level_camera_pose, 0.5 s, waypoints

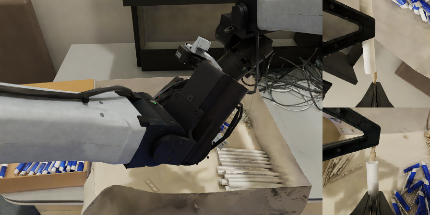R 40 373 413, -76 56 -33, -25 21 94, 8. L -5 333 401, -17 33 93, -72 60 -35, 1. Camera 492, -2 67 74, 100 3 0
R510593353424556467475521594008 L499583350483533593428560465001

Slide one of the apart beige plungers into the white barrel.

R509592353422553467474521594000 L499583350483533593429561465000
